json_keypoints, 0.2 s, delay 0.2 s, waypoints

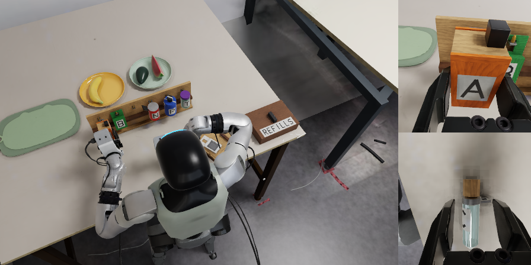R 214 -29 55, 6 39 -92, 99 -16 0, 39. L 370 177 127, 99 0 -17, 0 -100 0, 42. Camera -331 101 1104, 49 -21 -84, -38 -93 1
{"right": {"points": [206.1, -76.4, 165.3, 184.8, -24.4, 55.3, 242.9, -34.0, 55.2]}, "left": {"points": [251.7, 176.6, 147.5, 370.1, 146.1, 127.4, 369.9, 208.0, 127.4]}}

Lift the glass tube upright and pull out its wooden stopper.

{"right": {"points": [206.5, -76.4, 163.3, 184.4, -24.0, 53.5, 243.3, -34.4, 53.0]}, "left": {"points": [263.1, 180.5, 144.4, 381.4, 173.1, 123.4, 380.9, 193.5, 123.4]}}
